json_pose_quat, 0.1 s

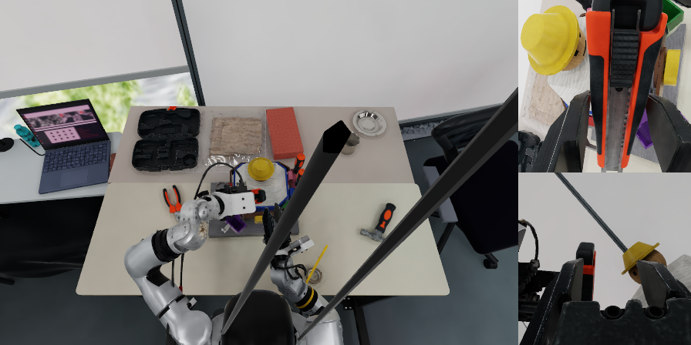R 288 -36 277, 82 19 53, 53 -60 -60, 42. L 319 40 279, 50 -53 -69, -85 -14 -51, 35. Camera -2 0 981, 49 -1 -87, -1 -100 0
{"right": {"position": [0.288, -0.036, 0.277], "rotation": [0.428, -0.463, 0.136, -0.764], "gripper": 0.042}, "left": {"position": [0.319, 0.040, 0.279], "rotation": [0.008, 0.643, -0.655, 0.396], "gripper": 0.035}}

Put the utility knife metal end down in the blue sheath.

{"right": {"position": [0.281, -0.026, 0.282], "rotation": [0.438, -0.462, 0.151, -0.756]}, "left": {"position": [0.323, 0.040, 0.282], "rotation": [0.002, 0.644, -0.651, 0.402], "gripper": 0.000}}
